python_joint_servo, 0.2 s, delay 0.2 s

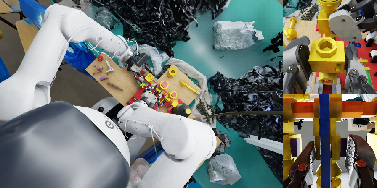R joints -149 102 128 -122 -55 -23 78, 369 -34 188, 81 -1 -59, 2 100 1, 44. L joints 171 71 -108 -78 19 -19 72, 383 38 190, 0 -99 -11, -100 -1 4, 46. Camera 241 -31 985, 6 6 -100, 69 -73 0
right.servo_j([-2.609, 1.787, 2.232, -2.136, -0.957, -0.401, 1.355])
right.gripper.move(0.044)
left.servo_j([2.984, 1.236, -1.893, -1.360, 0.326, -0.328, 1.249])
left.gripper.move(0.046)

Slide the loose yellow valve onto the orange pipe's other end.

right.gripper.move(0.000)
left.servo_j([2.980, 1.235, -1.894, -1.369, 0.324, -0.327, 1.245])
left.gripper.move(0.061)
